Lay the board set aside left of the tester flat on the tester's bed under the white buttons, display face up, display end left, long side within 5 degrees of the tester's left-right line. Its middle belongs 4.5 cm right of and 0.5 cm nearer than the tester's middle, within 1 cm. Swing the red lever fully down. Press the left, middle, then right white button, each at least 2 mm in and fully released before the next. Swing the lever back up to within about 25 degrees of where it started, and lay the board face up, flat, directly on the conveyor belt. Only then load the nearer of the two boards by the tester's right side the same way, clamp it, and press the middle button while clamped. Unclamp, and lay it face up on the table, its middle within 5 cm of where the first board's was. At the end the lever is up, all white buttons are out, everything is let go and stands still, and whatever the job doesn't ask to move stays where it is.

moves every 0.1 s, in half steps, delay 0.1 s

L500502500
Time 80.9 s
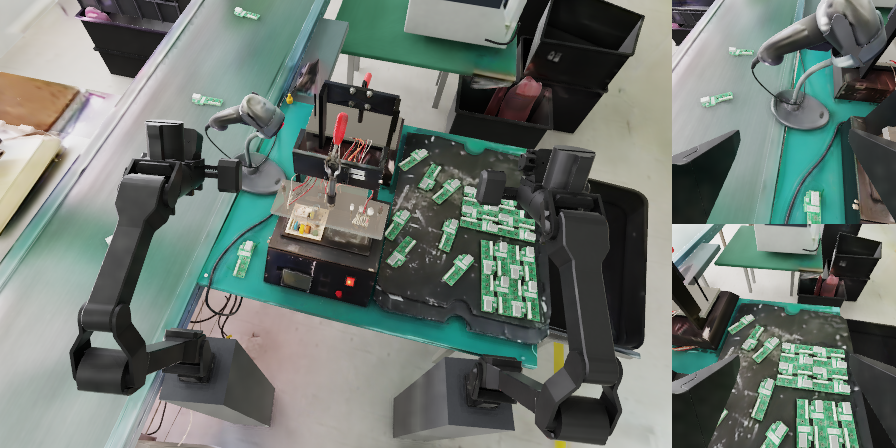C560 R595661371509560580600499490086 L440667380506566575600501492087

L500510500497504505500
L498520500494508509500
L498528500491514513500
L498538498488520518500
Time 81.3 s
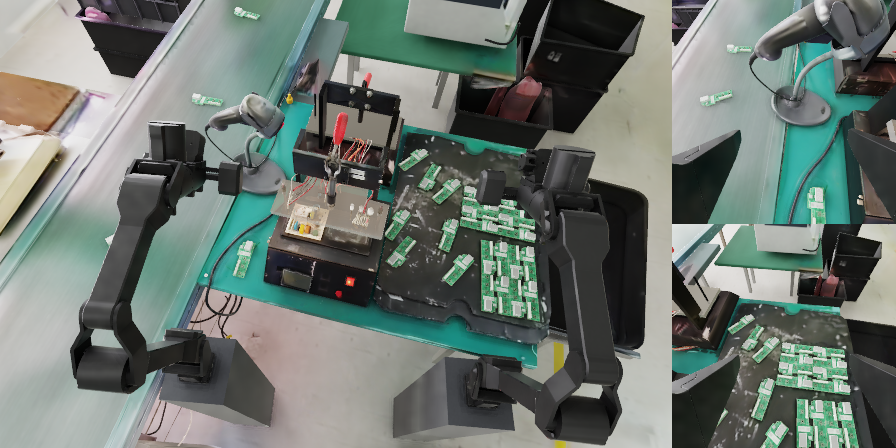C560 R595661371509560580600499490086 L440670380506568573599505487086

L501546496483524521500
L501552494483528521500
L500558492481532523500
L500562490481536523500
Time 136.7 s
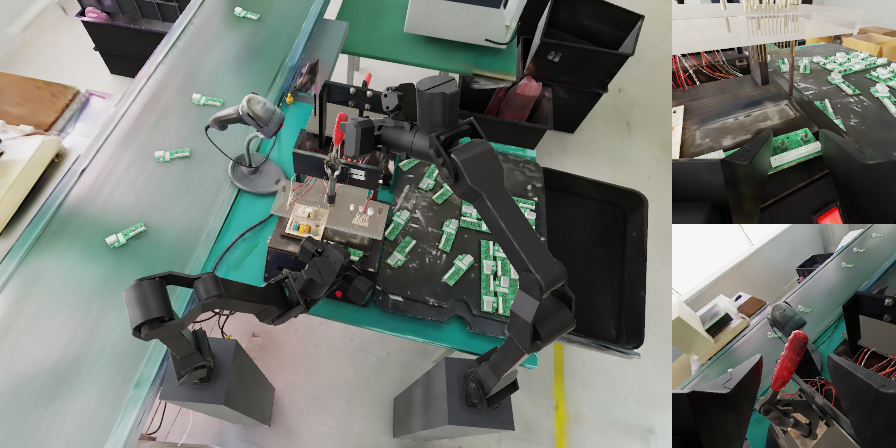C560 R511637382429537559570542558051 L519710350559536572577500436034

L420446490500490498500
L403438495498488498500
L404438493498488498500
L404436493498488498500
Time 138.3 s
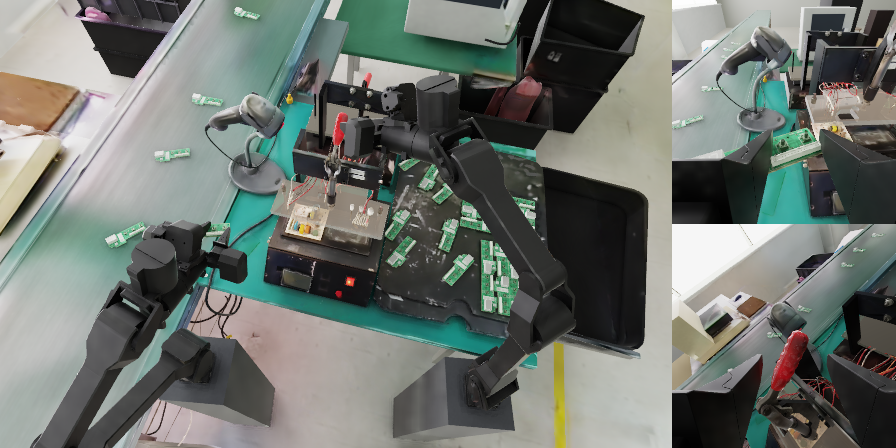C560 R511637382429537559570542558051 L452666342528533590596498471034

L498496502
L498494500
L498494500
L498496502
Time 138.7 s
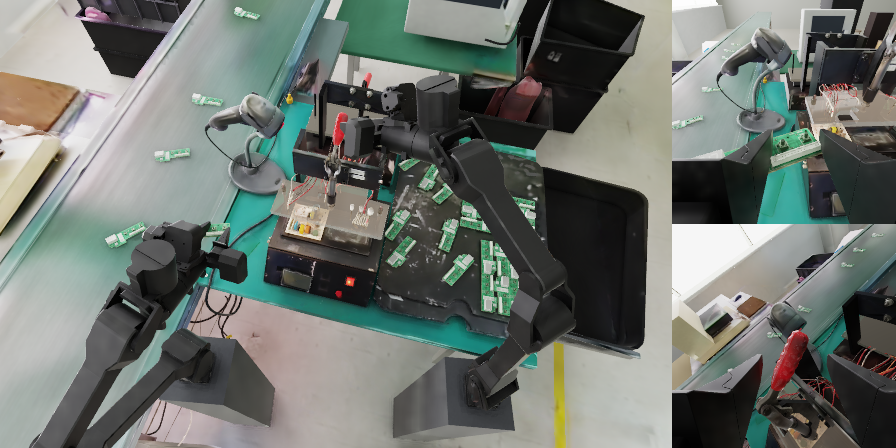C560 R511637382429537559570542558051 L452665342527533590596498472034

hold
hold
hold
hold
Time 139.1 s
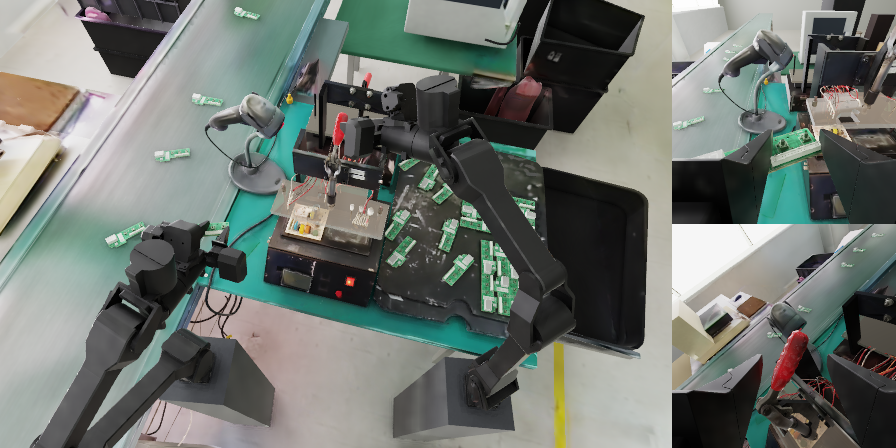C560 R511637382429537559570542558051 L452665342527532591596498472034

L500500502
L500500510
L503502523500496500500
L507508534500496500500
L505510544500494500500
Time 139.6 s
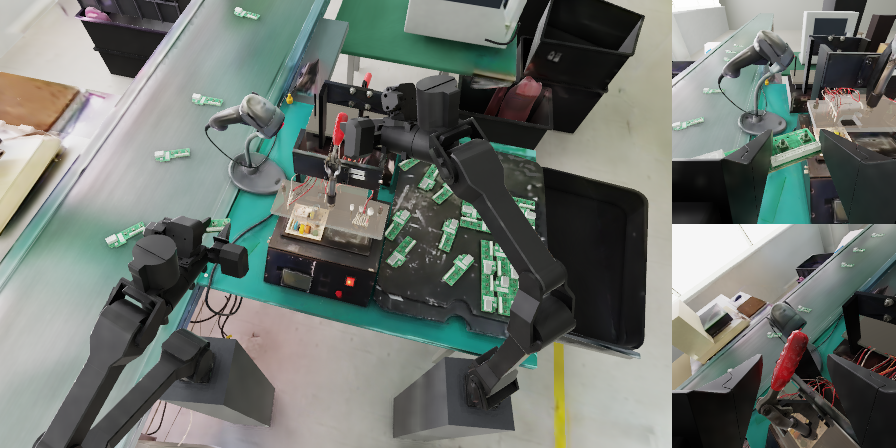C560 R511637382429537559570542558051 L452665346525532591597498474034

L504514552500492500500
L502520560500490500500
L499524567500490500500
L494530572500490500500
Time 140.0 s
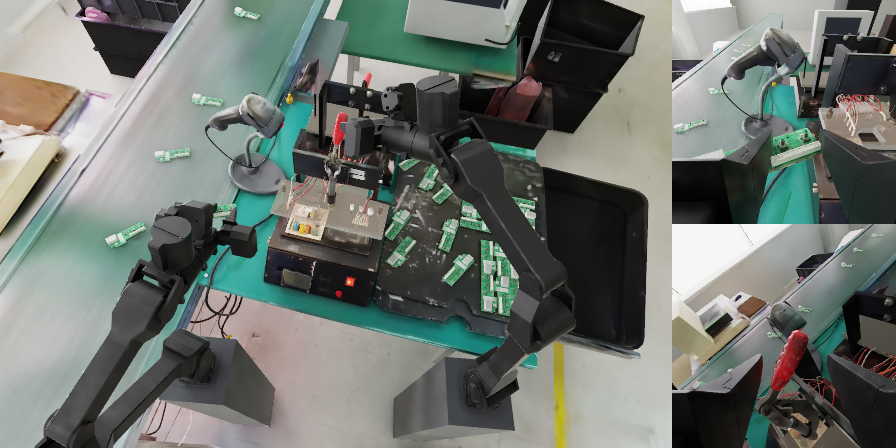C560 R511637382429537559570542558051 L453668356520532592598497479034

L487538575500488500500
L481546576500488502500
L473550574500486500500
L467558571500486500500
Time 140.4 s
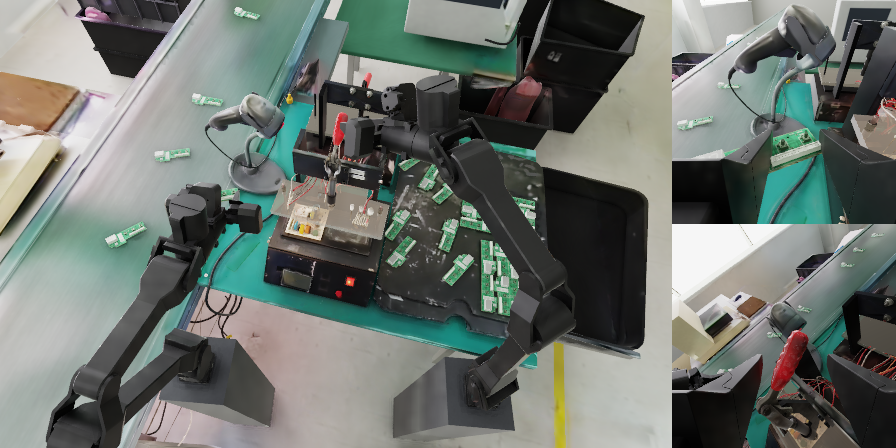C560 R511637382429537559570542558051 L450678372512534593599498488034

L461564563500486500500
L456568556502486502500
L451570549500486502500
L447570540500486500500
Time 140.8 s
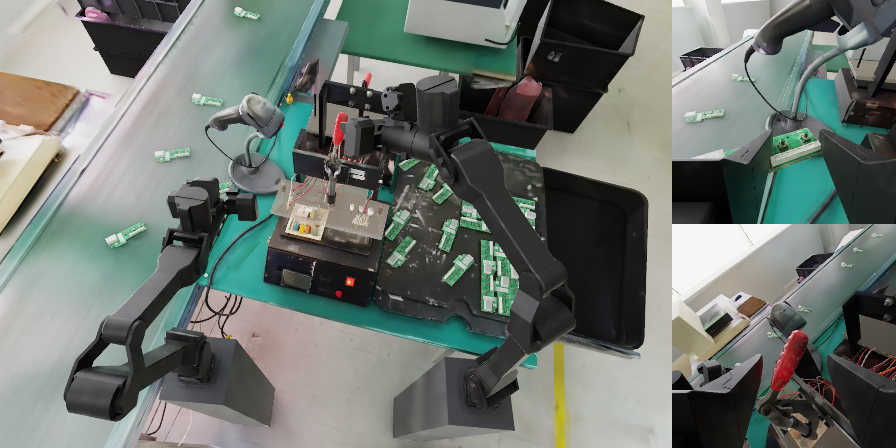C560 R511637382429537559570542558051 L440692385501534594600499500034

L443570531500486500500
L441572521500486500500
L442566513502486500500
L444564505500486500500
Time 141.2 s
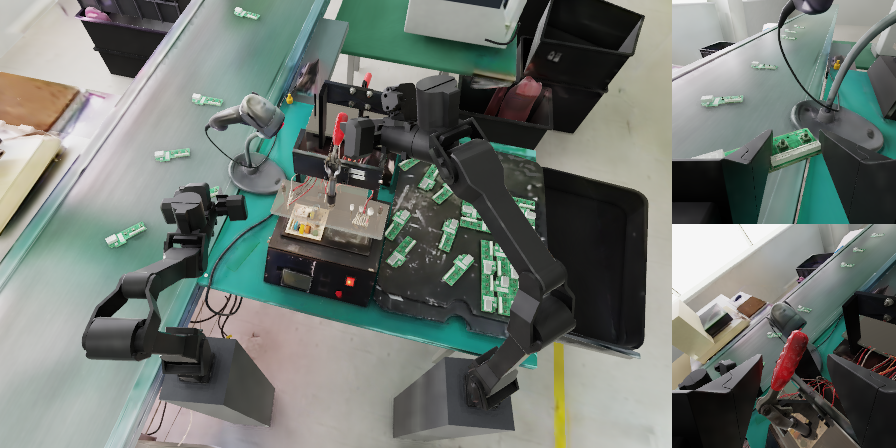C560 R511637382429537559570542558051 L429706390491534594599498510034

L447560498500488500500
L453556492500490500500
L458548487500490502500
L460540486500490502500
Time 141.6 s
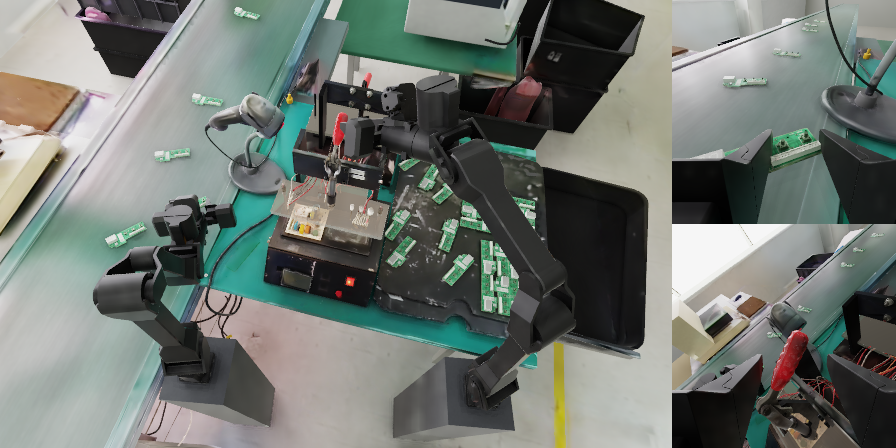C560 R511637382429537559570542558051 L419717388484534593598498518034

L466536485500492500500
L472530486502494500500
L480522488500496500500
L484516489500496500500
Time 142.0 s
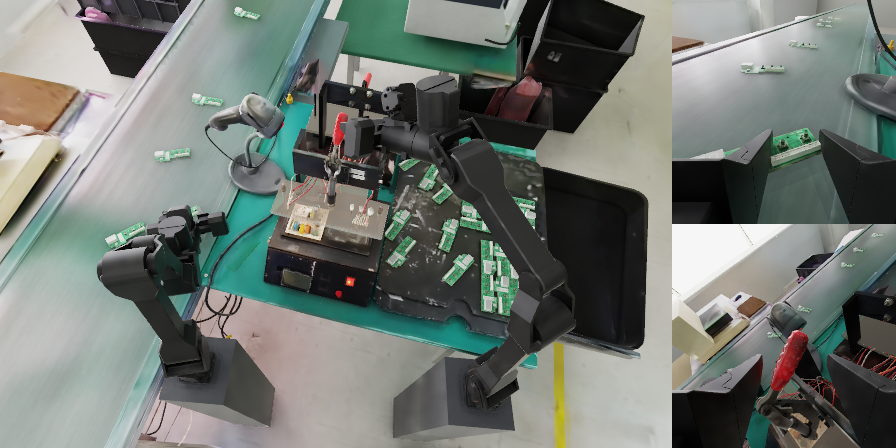C560 R511637382429537559570542558051 L413723386479533592597498523034

L491510494
L496506497
hold
hold
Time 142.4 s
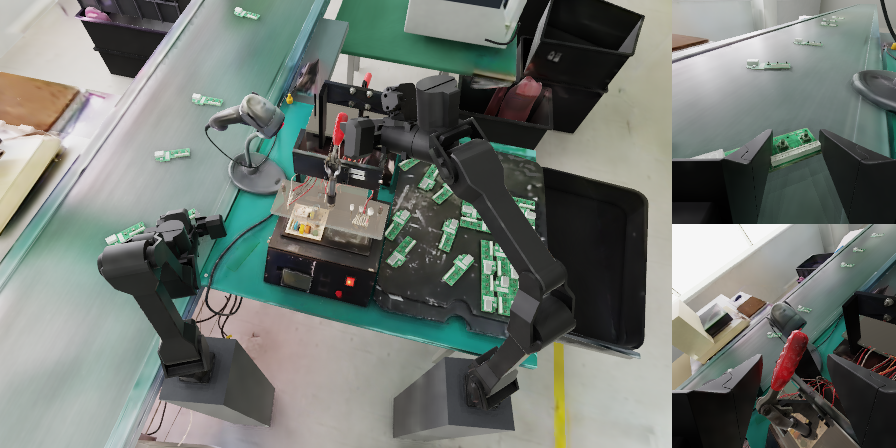C560 R511637382429537559570542558051 L412724385478533592597498524034

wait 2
L502504500
L504506503
L501508504
L501508504
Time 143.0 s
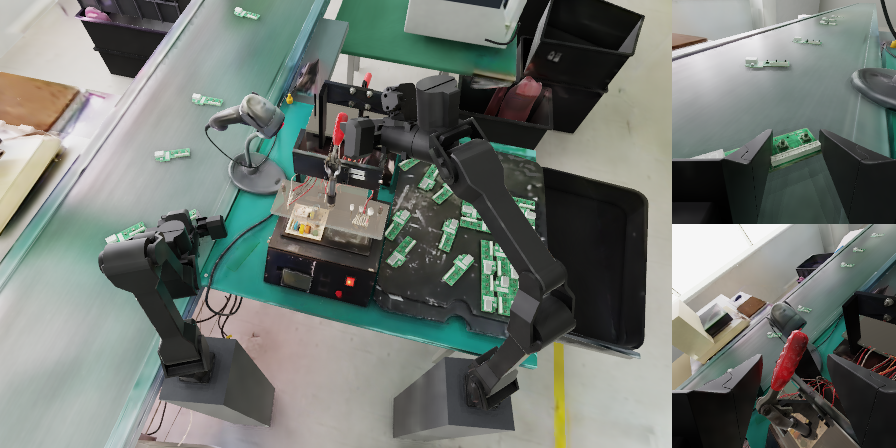C560 R511637382429537559570542558051 L412725385478533592597498523034

L499506506
L501506506
L501508506
L503506507
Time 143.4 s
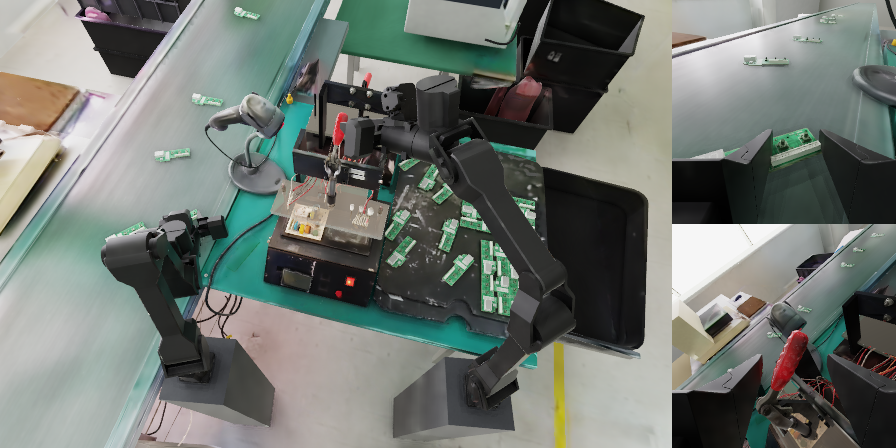C560 R511637382429537559570542558051 L413727386478533592597498523034

L499506506
L501506504
L501506504
L501508506
